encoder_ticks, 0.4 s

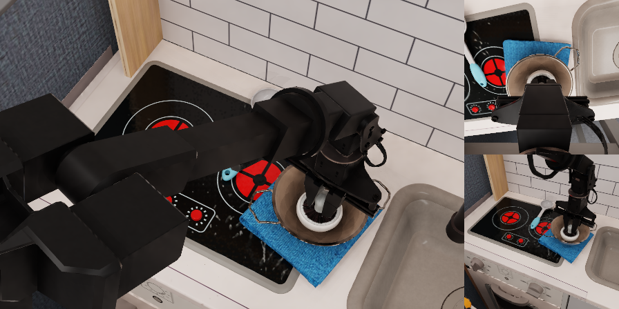R joints -10 20 14 6 55 -9, 338 -52 50, 0 1 -100, -6 -100 -1, 11. Camera 38 -153 595, 45 31 -84, 57 -82 0
1932,2279,2210,2117,2679,1947,11

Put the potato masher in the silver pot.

1932,2279,2211,2117,2678,1947,30
